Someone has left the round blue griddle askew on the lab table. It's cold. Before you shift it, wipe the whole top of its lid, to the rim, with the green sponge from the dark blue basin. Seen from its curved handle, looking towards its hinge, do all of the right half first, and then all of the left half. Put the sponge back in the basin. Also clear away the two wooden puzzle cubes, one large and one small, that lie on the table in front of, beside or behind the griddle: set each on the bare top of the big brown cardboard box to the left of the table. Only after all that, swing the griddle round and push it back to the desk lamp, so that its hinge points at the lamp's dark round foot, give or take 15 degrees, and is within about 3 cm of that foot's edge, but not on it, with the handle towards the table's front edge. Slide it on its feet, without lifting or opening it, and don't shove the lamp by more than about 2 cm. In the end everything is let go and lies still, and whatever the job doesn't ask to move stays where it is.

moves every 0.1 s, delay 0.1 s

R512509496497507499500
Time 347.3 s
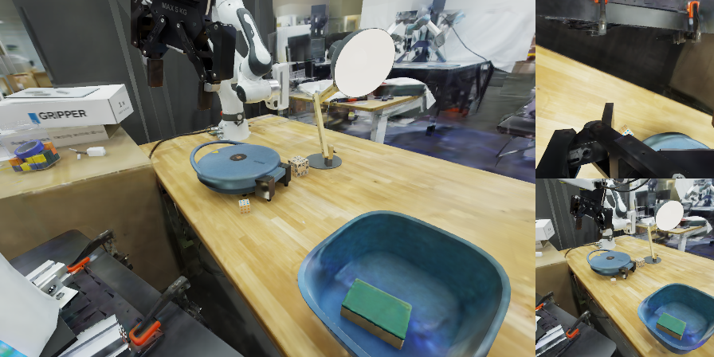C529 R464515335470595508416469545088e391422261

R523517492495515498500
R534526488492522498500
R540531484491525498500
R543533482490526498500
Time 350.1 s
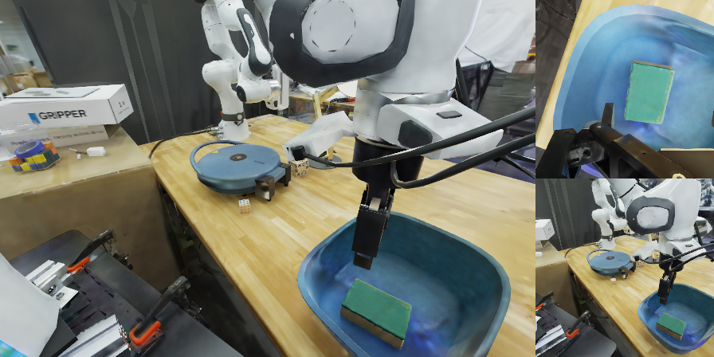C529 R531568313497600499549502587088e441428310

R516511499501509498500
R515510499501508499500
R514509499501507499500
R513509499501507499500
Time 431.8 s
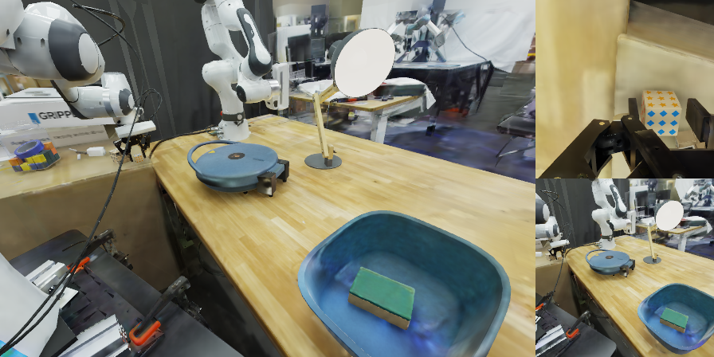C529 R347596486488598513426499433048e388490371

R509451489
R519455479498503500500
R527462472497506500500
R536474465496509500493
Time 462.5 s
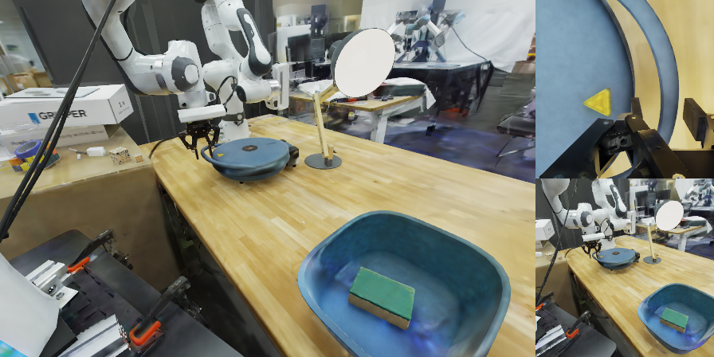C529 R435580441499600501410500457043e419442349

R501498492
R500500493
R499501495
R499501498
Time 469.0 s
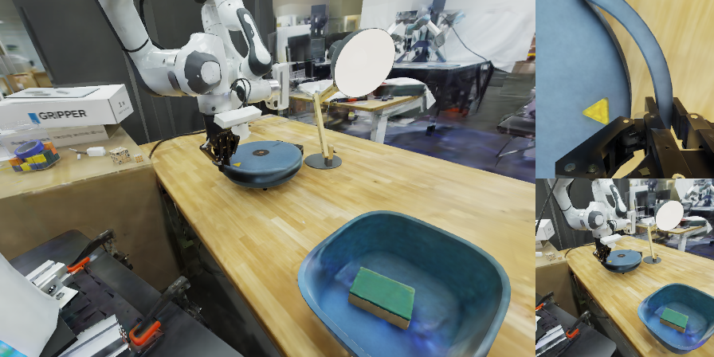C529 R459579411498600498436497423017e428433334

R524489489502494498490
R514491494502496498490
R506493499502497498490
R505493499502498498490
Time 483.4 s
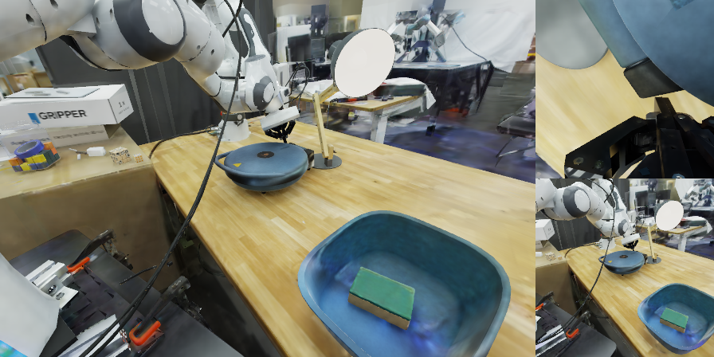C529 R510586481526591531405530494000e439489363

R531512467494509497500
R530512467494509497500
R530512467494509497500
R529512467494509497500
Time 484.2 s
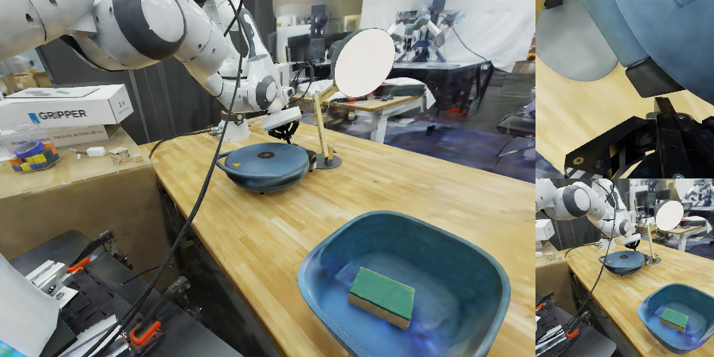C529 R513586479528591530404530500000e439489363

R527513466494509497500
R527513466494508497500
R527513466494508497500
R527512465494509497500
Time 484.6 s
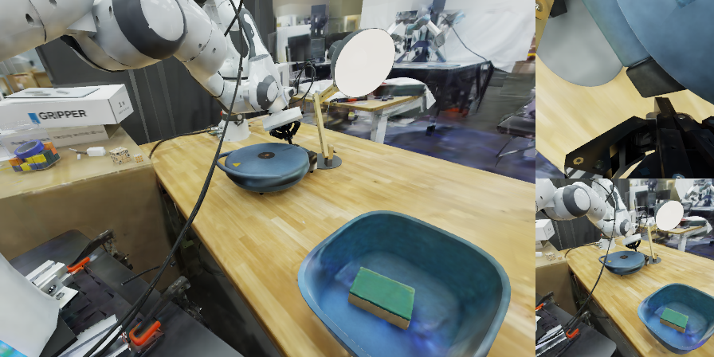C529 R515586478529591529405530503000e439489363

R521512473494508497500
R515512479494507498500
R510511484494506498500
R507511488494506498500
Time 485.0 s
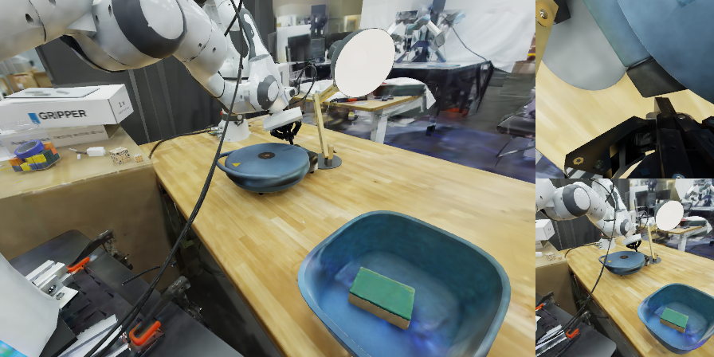C529 R515586477530591527405530505000e439489363

R507511490495506498500
R507510493496505497500
R506510496497504497500
R505509498497504497500
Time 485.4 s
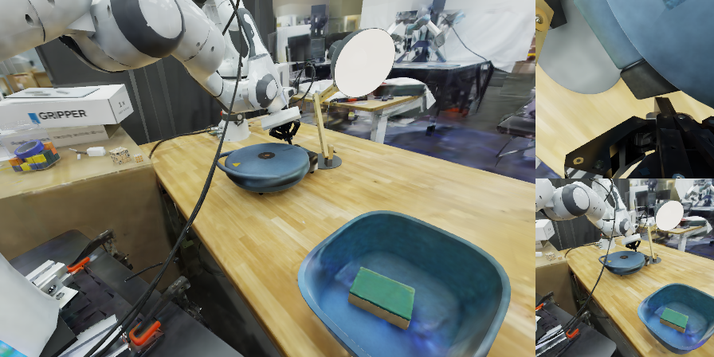C529 R514586476530592525405529506000e438489363

R504508501498504497500
R504507503498504496500
R505506503499504496500
R506505503499503496500
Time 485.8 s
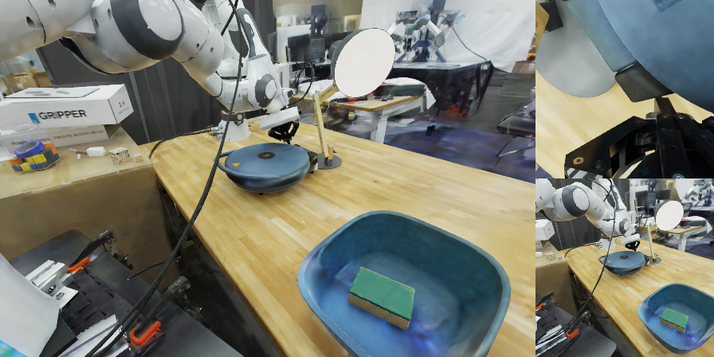C529 R513587476529593523404529506000e438490364

R506504504500503496500
R507503504500503496500
R507503504500503496500
R507503504500503496500
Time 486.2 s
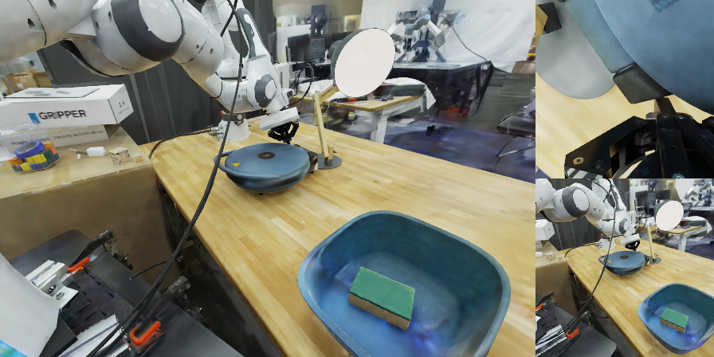C529 R513587476530593522405529506000e438491364

R506503503500502496500
R505502503500501497500
R503500502
R502498501
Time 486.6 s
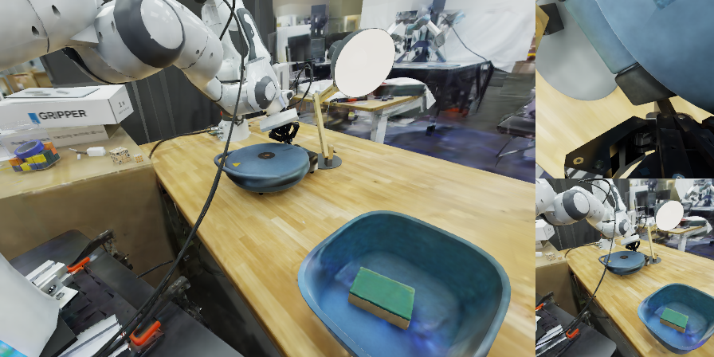C529 R514589477533592522405532508000e438494364

R501497500
R501497499
R500498498
R500499498
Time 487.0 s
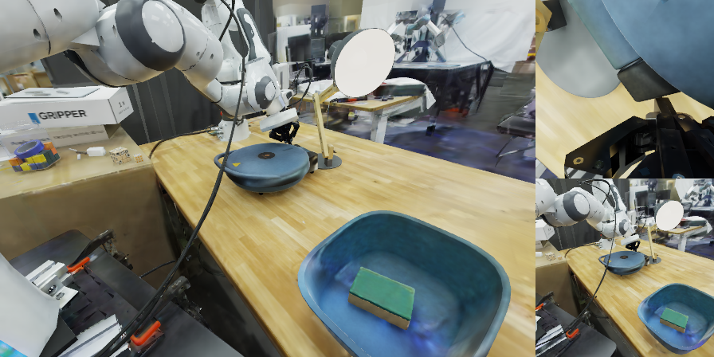C529 R515588478534592522406533508000e438495364

R500499498
R500499498
R500499498
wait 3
R498500499
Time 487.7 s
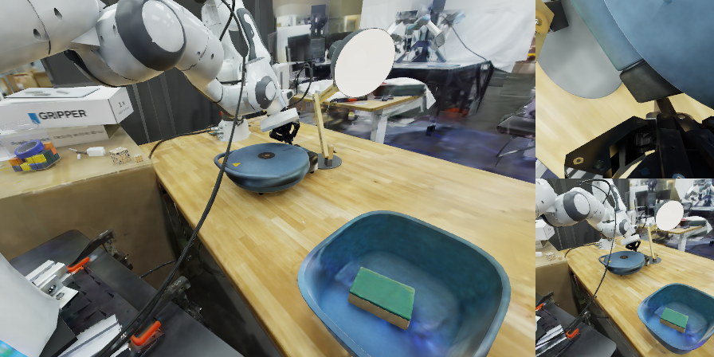C529 R515588477534592522406533508000e438495364

R498500499
R498501499
R498501499
R494491500
R490480501500501500500
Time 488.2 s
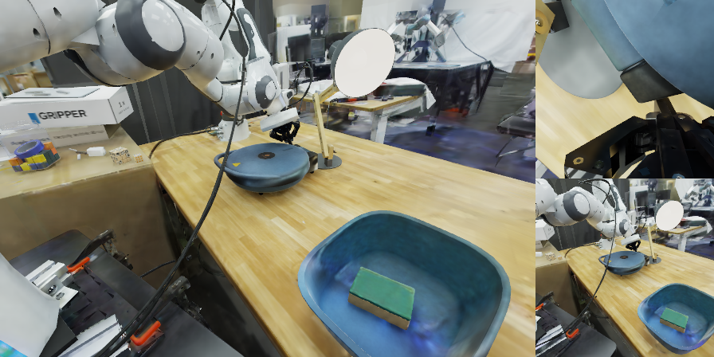C529 R515588477534592521406533508000e438494364

R484469499500503501500
R480461496500505502500
R474460488500508504500
R471463481500509505500
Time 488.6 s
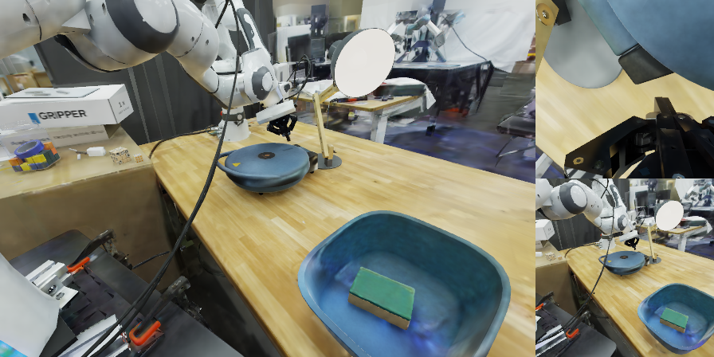C529 R512580478533592522406531511000e436486364

R468473471500512505500
R465483463501513505500
R464490459501514505500
R464494457502515505500
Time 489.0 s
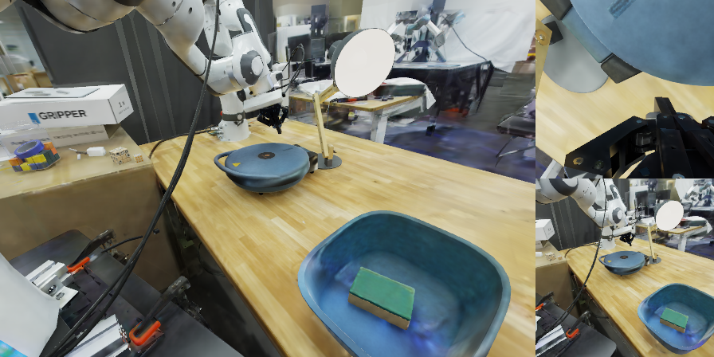C529 R501572471529594518406525522000e430469362

R465495457503516505500
R466493458504516505500
R467492459504516505500
R467491460505516505500
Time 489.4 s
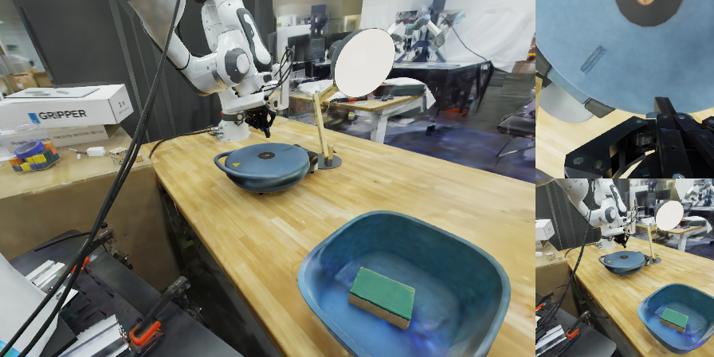C529 R491571461528595515408521533000e424457358

R467490461505517505500
R467490462505517505500
R467490463505517506500
R467490464505517506500
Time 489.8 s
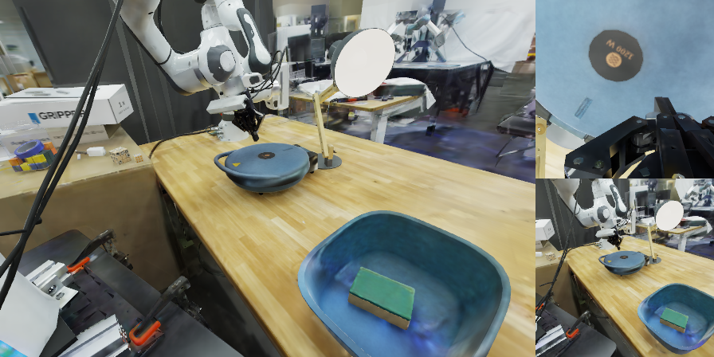C529 R481570450525596512413517546000e418447353

R468491464505517505500
R469491465505517505500
R469492466506518505500
R469493466506518505500
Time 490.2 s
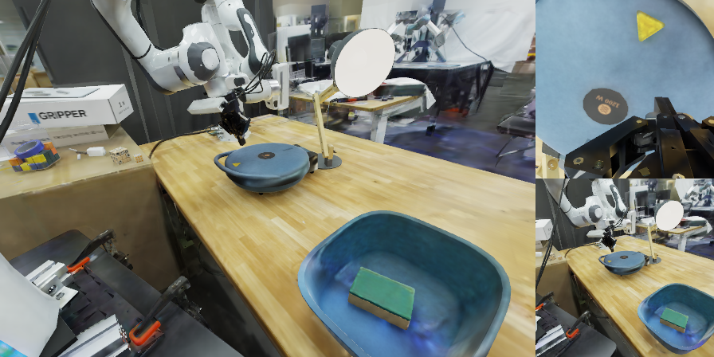C529 R468569437522597510421512560000e411438346

R470494467505518505500
R470494467505518505500
R470494468505518505500
R470494469506518505500
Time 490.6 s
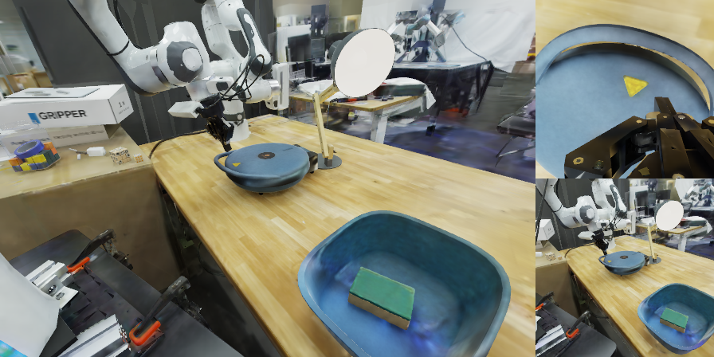C529 R459570427520598507429509570000e407433341

R471494470506518505500
R471494470505518504500
R475502473505517504500
R479509478505515503500
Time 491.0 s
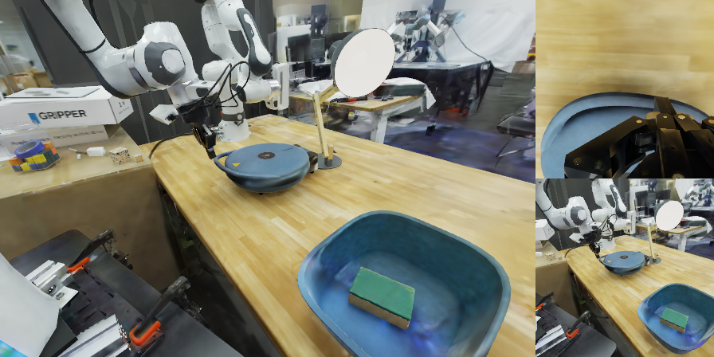C529 R447571415516599505442505581000e404428335

R489509488505511502500
R500514497504508501499
R508515505504506501499
R511518511504505500500
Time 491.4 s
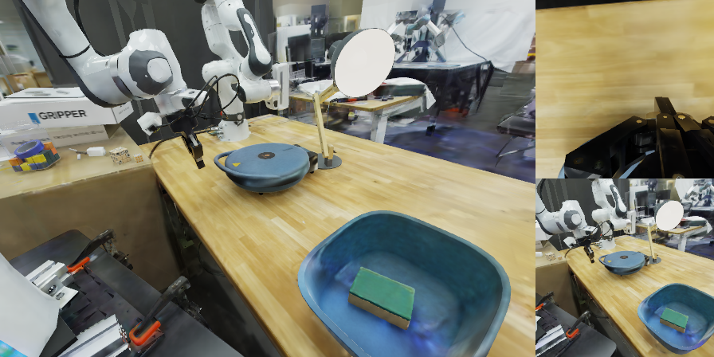C529 R442575409515599505447504585000e403427333

R513520513504504500500
R516519515504503499499
R519515516503502499500
R521511518503502499500
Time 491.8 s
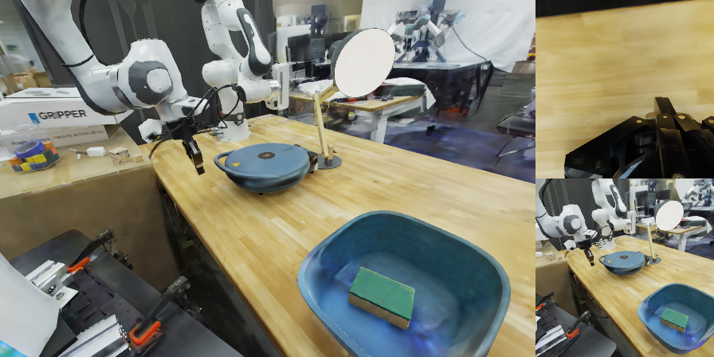C529 R441580409514599505449503586000e403429336

R521508520503502499500
R521507521504501500500
R521508520504501500499
R520507519503501499500
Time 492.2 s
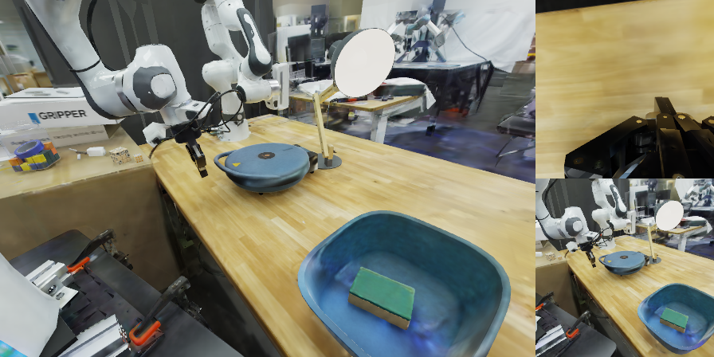C529 R443582410514599505450502586000e403431339

R518506517503501499500
R516504517503501499499
R514503516503501499500
R514502516503501499499
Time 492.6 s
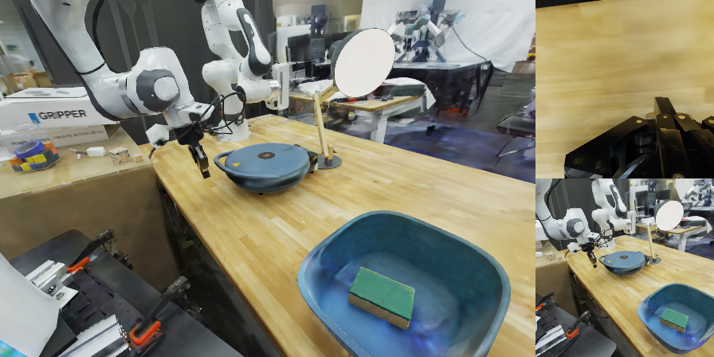C529 R444584410514599505450503586000e404432340

R515501516503501499499
R513502513503501499500
R510502509
R506502504
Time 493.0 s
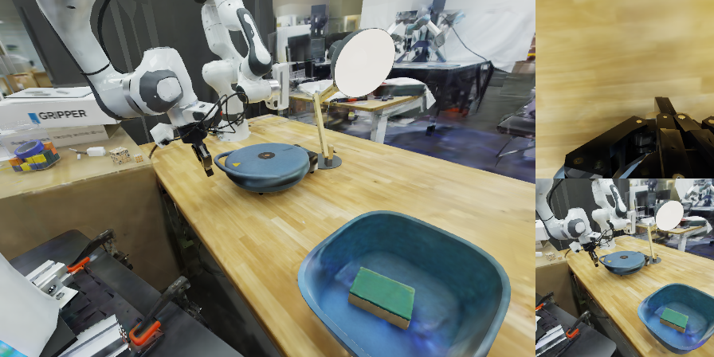C529 R447584413515599508450501586000e404433342

R501501501
hold
R498498499
R498497499
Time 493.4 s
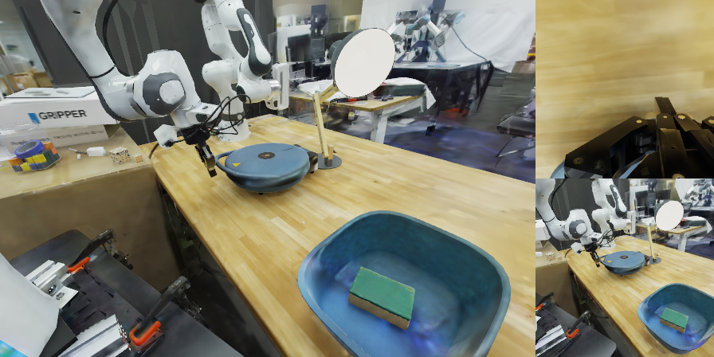C529 R448584414515598508450501587000e404434343

R498497499
R498497499
R498497499
R498497499
R498497499
R498497499
R498498499
R498499498
R498500497
R498500497
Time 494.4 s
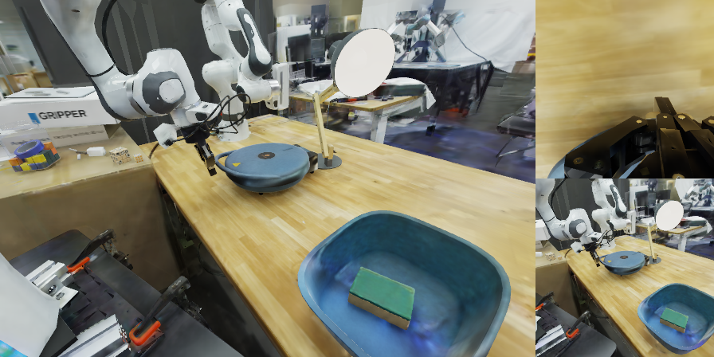C529 R448584415515598509450500587000e404434343

R499500497
R499500497
R499500498
hold
hold
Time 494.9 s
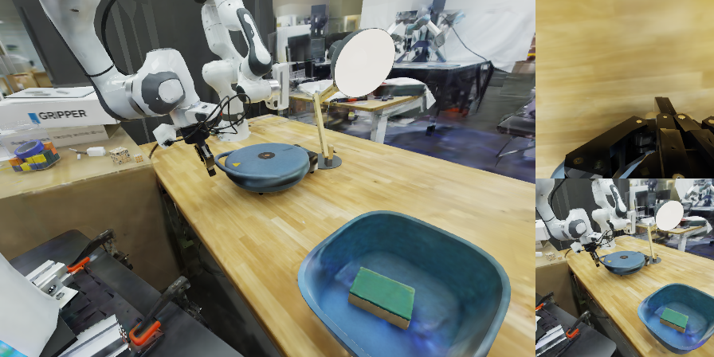C529 R448584414515599508450500587000e405434343

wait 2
R504500502
R508500504
R517497509
R526494514
R533492519
R537491521
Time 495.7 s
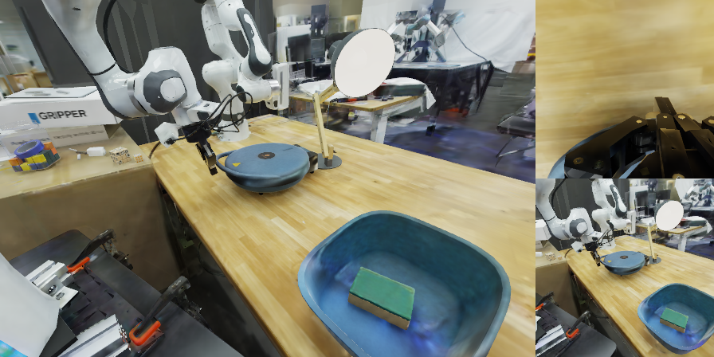C529 R450583415515599508450500586000e405434342

R536492521
R538492523502501498499
R540492524504501497499
R542491525505501496499
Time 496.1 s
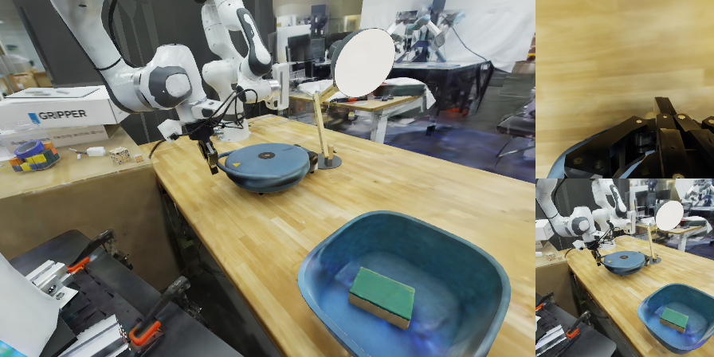C529 R450583415511599504449502586000e407434342

R543491526505501495499
R545490528505502495499
R547490529505502495499
R549491530506501495499
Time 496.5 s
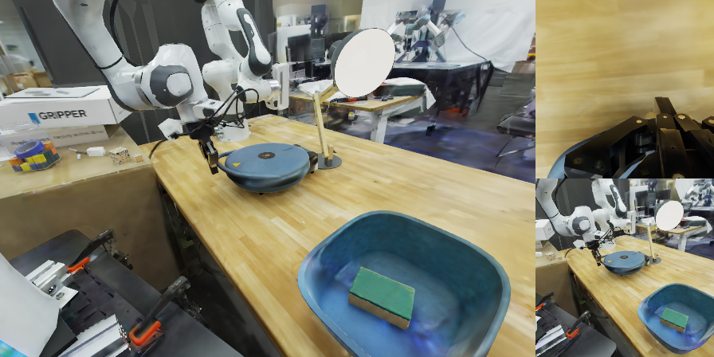C529 R450582415510599503450503586000e407434342

R550491530506501494499
R550492530506501494499
R545493527506501494499
R540494525506501494499
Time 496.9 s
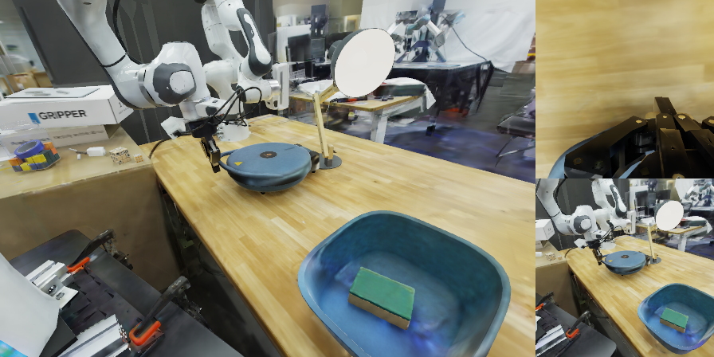C529 R451582415510599503450502586000e408434342

R529497519506501494499
R521499514506501494499
R514501511506501494499
R514501510505501494499
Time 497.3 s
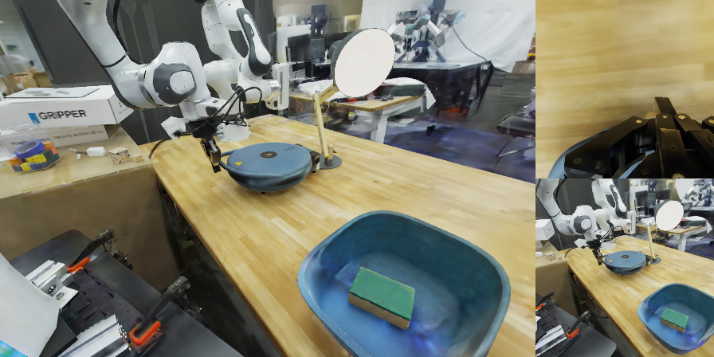C529 R451582415510599504450502586000e408434342

R510501507504502495499
R506502505503502496499
R502503503503502496499
R500504501503502496499
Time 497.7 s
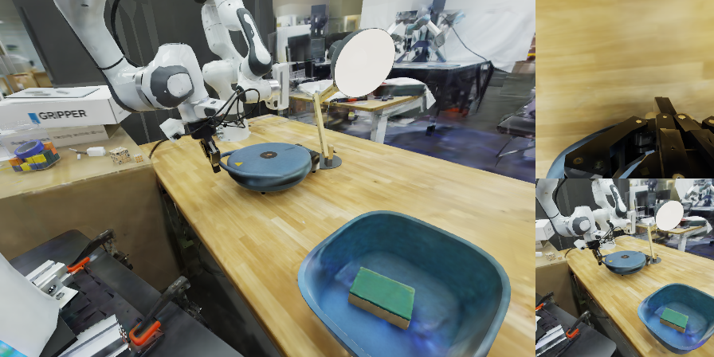C529 R451582416512599506449501586000e407434342

R497504500502502497499
R496505498501503497499
R496504497501503498499
R497504496501503498499
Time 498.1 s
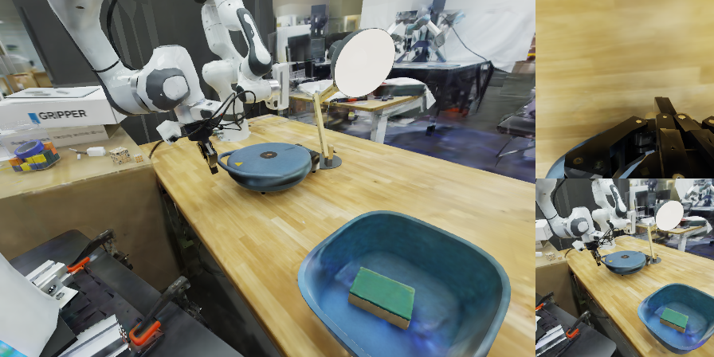C529 R449583415513599507449500586000e406434342

R500503497501503498499
R502502499501503498499
R504500500501503498499
R504500501501503498499
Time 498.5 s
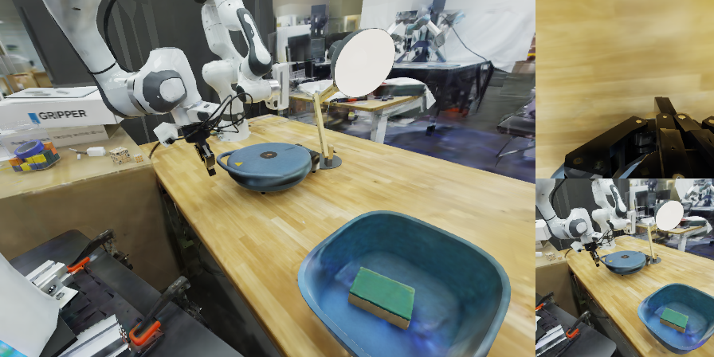C529 R448584414513599507449501586000e405434342

R505500501501503498499
R504500501501503498499
R504500501
R503501501
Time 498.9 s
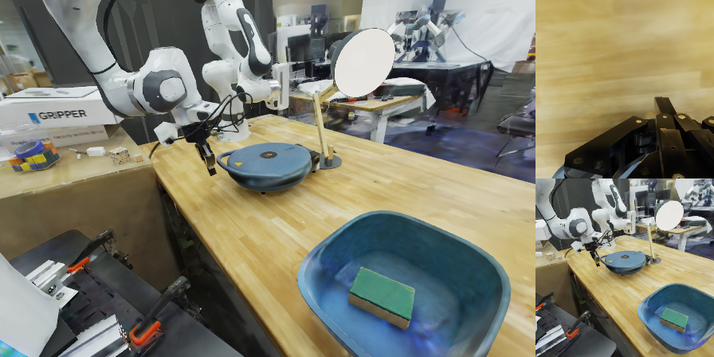C529 R448583414514599508450500587000e405434342

R502501500
R502502500
R502502500
R502502500
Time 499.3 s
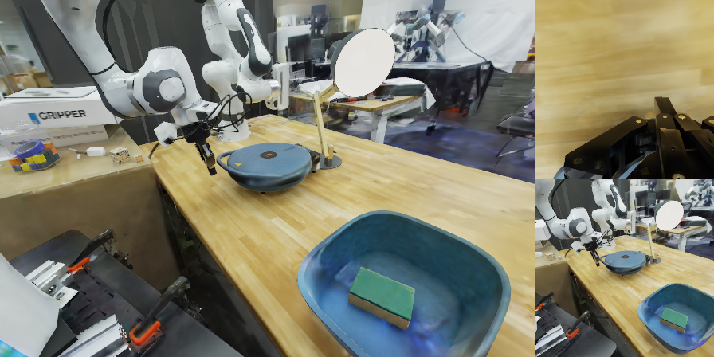C529 R448583414514599508451500587000e405434342

R501502500
R501502501
R501502501
R501502501
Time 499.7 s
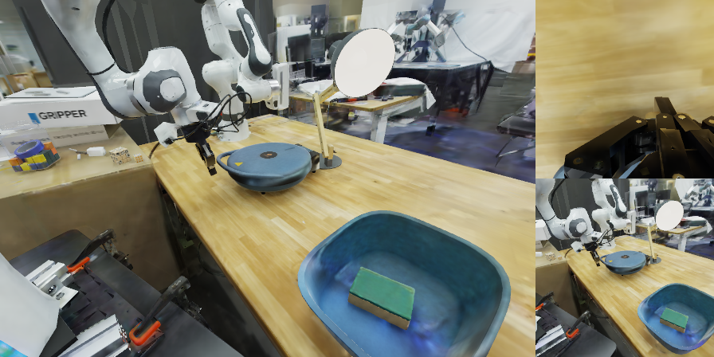C529 R449583414515599508451501587000e405434342

hold
hold
hold
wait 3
R493489496500500500514
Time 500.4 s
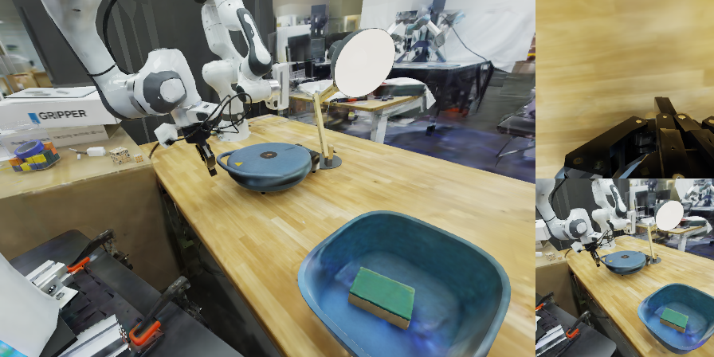C529 R449584414515599508451501587000e404434342

R486478491500500500507
R483471489500500500523
R480466487500500501511
R480465484500500503531
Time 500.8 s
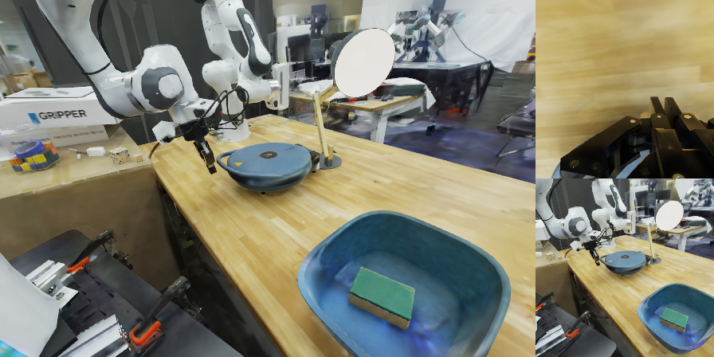C529 R448581415517598508451502587014e403433341

R483466483500500503520
R485467483499500503532
R486469483499500503520
R484470484499500503532
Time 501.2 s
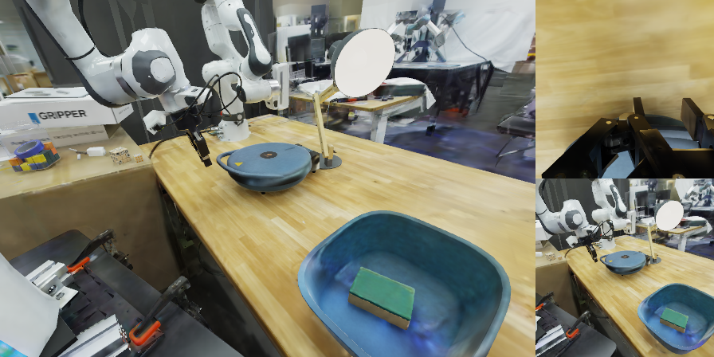C529 R445573413518598509451501587046e402428334

R484470485499500503520
R483471485499500503532
R483471485500500503520
R486478486500500504515
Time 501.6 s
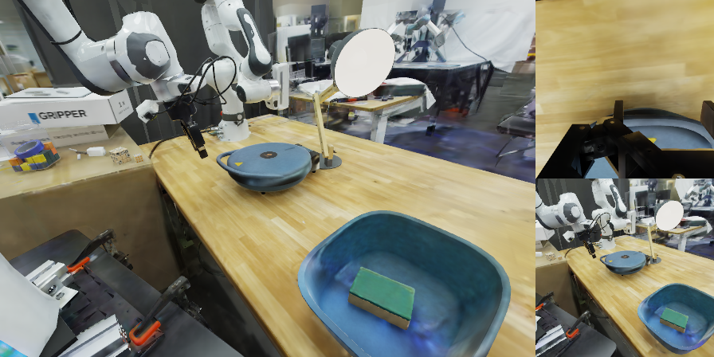C529 R443565412518598508451502587078e402424327

R488485487500500504500
R490491488499500503500
R492495490
R492496491
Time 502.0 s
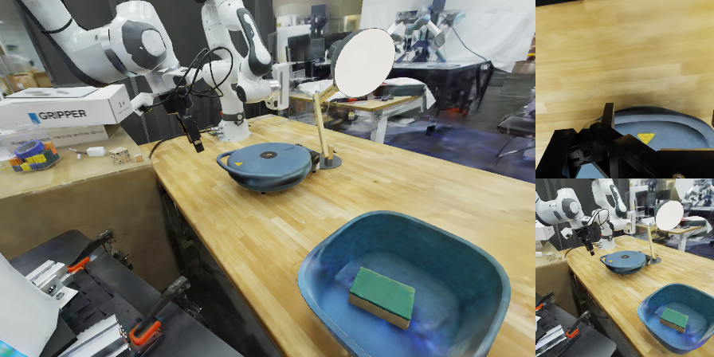C529 R442562411517598509451501587087e404422322

R492496492
R493495493
R495495495
R497496496
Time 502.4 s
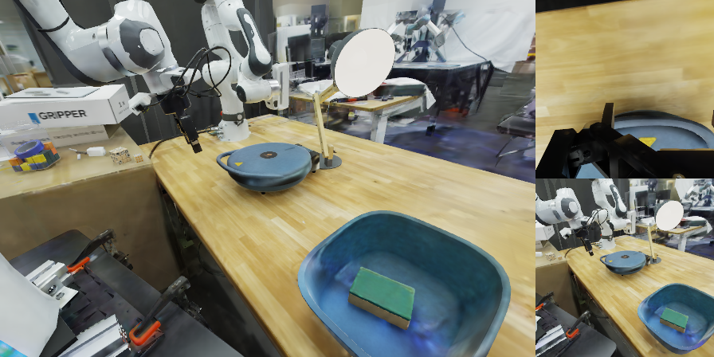C529 R440561409516598508451501587087e404421321

R499498498
hold
hold
R501502502
